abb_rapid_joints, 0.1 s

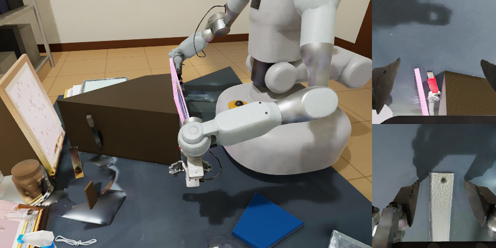R joints -43 48 17 27 124 -27 46, 281 -646 13, -1 -5 -100, -100 8 0, 52. L joints 47 -60 -17 -70 -145 10 -80, 392 257 126, -5 -42 -90, 99 -12 0, 92. Camera 548 946 818, -17 -82 -54, -98 20 0
T_ROB_R: MoveAbsJ [-43.3,48.1,16.6,27.1,123.6,-26.6,46.0], vmax, fine, tool0;
T_ROB_R: g_MoveTo 51.7;
T_ROB_L: MoveAbsJ [47.0,-60.1,-17.1,-69.8,-145.1,9.8,-80.2], vmax, fine, tool0;
T_ROB_L: g_MoveTo 92.2;

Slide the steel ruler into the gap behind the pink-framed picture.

T_ROB_R: MoveAbsJ [-42.4,48.5,16.2,25.6,123.2,-27.0,45.4], vmax, fine, tool0;
T_ROB_R: g_MoveTo 52.3;
